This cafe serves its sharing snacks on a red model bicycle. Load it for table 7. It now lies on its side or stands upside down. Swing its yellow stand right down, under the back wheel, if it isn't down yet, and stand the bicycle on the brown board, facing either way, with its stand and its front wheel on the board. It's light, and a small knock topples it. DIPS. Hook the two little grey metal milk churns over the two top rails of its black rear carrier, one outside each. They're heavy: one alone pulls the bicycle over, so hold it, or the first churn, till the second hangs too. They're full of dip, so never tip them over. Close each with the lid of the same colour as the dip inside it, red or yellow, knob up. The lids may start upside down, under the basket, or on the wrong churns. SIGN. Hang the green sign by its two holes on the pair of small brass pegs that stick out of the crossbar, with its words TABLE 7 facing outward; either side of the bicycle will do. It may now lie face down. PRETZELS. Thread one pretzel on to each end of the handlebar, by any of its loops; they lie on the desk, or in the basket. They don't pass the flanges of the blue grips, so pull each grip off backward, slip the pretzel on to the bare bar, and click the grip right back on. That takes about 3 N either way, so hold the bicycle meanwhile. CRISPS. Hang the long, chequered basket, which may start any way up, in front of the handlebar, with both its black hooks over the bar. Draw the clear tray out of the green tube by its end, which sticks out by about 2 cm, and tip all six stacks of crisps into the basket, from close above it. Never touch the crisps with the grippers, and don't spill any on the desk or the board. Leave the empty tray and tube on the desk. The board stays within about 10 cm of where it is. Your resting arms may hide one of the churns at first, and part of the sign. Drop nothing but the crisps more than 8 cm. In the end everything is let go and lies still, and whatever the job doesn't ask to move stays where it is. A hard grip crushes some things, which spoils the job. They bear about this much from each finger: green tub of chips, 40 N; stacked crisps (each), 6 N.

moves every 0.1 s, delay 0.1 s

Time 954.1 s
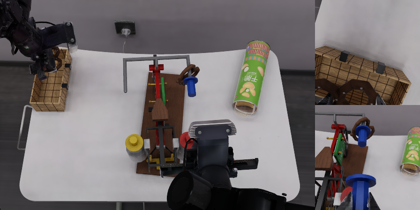C565 R522660305494549587600500506017 L434686364522597514533506406044

L541461477513468472490
L545460474513468472490
L547460473513468472490
L546461473513468472490
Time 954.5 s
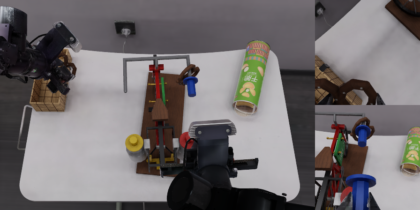C565 R522660305494549587600500506017 L449674351539583540569502428044

L543464473512467472490
L540465474512466472490
L535470477512465471490
L531474480512465471490
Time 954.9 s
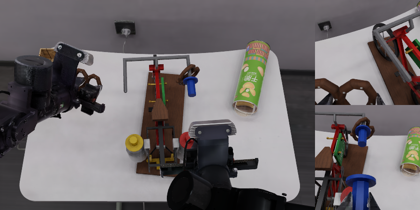C565 R522660305494549587600500506017 L466664337541563566589485458044

L524483484512464471490
L519487487512464470490
L514494492512466472490
L513499495512469473490
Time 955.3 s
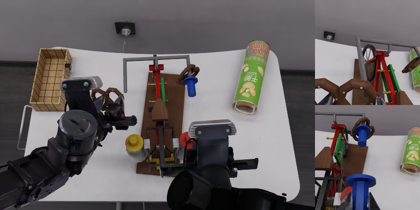C565 R522660305494549587600500506017 L477662328526542587592461492044

L510507504509480481490
L507512512506489488490
L505508512503495493490
L503503509503497495490
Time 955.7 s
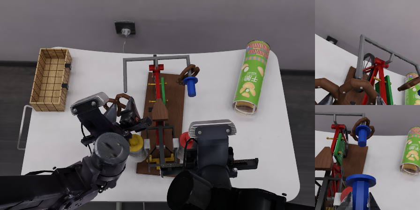C565 R522660305494549587600500506017 L481668329513532594584446507044

L502497506503498496490
L502495503502499497490
L501494502502499498490
L500495502
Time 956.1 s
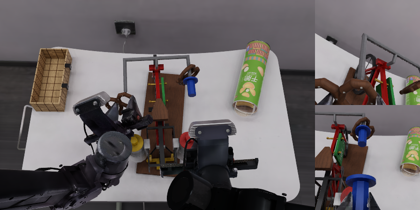C565 R522660305494549587600500506017 L482669331512531594583444508044

L500495502
L500495502
L500495502
L501495502
L500496501
L500497501
L500498501
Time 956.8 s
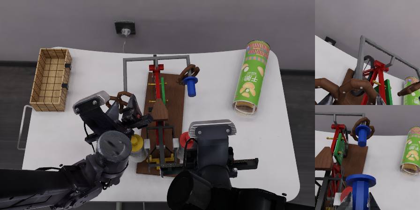C565 R522660305494549587600500506017 L482669331512530595582443507044

hold
hold
hold
L499498500
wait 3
L500500505500501499490
L499500509
L500500516
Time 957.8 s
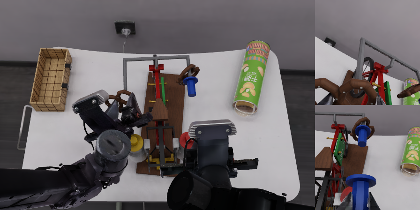C565 R522660305494549587600500506017 L481668332512529595582443508044

L502500520
L503500521
L502500521
L502501520
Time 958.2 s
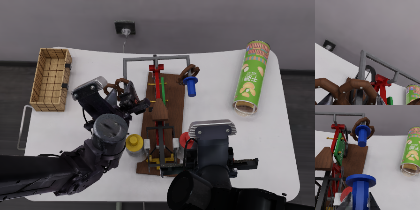C565 R522660305494549587600500506017 L480668340511530595582443508044

L503503518
L503504514
L503503510
L503501505
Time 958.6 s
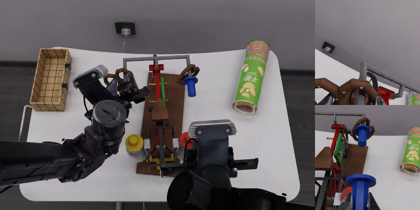C565 R522660305494549587600500506017 L480669346511530595582443508044

L503500502
L503499501
L502500500
L502500500
L502500500
L502500500
L502500500
L502500500
L502500500
L502501500
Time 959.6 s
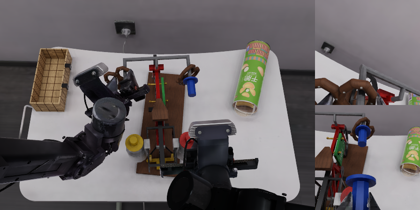C565 R522660305494549587600500506017 L480669347512530595582443508044

hold
hold
hold
L501500500500501499514
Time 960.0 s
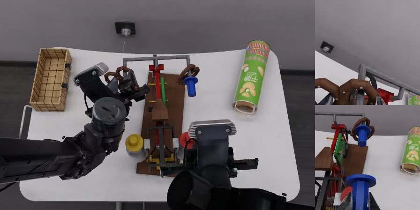C565 R522660305494549587600500506017 L480670347513530595582443507044

L501500500500501499514
L500500500500500500511
hold
hold
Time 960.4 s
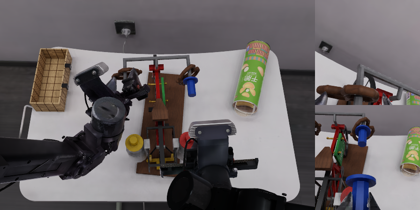C565 R522660305494549587600500506017 L481669347514529595581442506055

hold
hold
hold
hold
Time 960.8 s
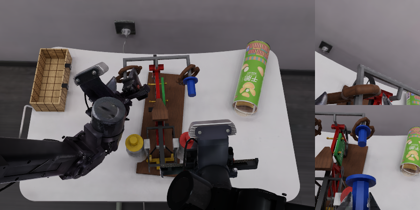C565 R522660305494549587600500506017 L481669347514529595581442506056

hold
hold
hold
hold
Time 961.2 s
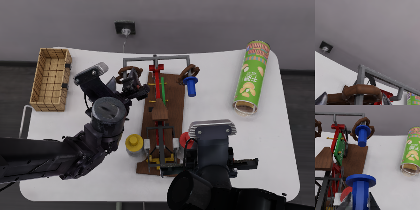C565 R522660305494549587600500506017 L481669347513530595581442507056

hold
hold
hold
hold
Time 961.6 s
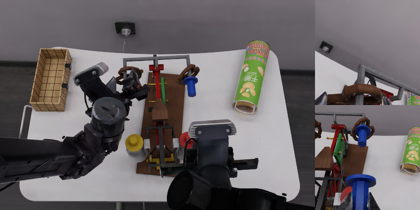C565 R522660305494549587600500506017 L481669347513530595581442507056

L499498493
L498496486
L495487481500504502500
L492479480500508504500
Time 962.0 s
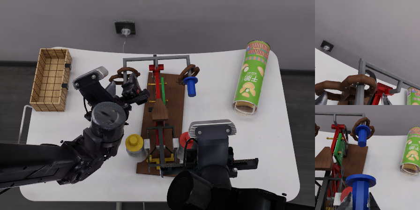C565 R522660305494549587600500506017 L480668344514530594582443506056

R494498503 L490466491499520511493
R489496506 L489458502499530517493
R474495513 L495465508498536521489
R462495518 L504477507498539523492
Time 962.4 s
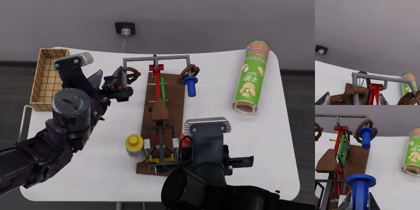C565 R518659306495549587600500506017 L475653343532533589588455485048

R450502523 L512496508497540524490
R445509526501499501490 L516504509498539523493
R446514525 L518512510498539523490
R450514524 L519514510498539522492
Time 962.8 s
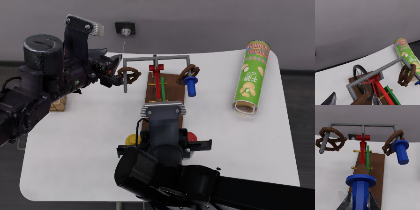C565 R500661315496548588600499505017 L478650349557549566582479446036

R459515519 L518516510499538521490
R467518515500499502490 L516519508498538521493
R478514513 L514519504498538520495
R485509514 L511518500498538520500
